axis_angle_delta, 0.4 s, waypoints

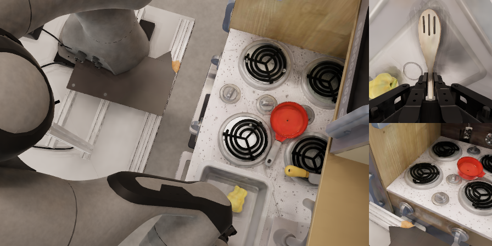R 345 -357 32, -1 24 -97, -61 -77 -19, 8. Camera 261 -302 909, -7 21 -98, 95 31 0

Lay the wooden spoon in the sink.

position: -0.3 0.0 0.2; rotation: 0.62 0.28 -0.73 0.2; gripper: 0.0
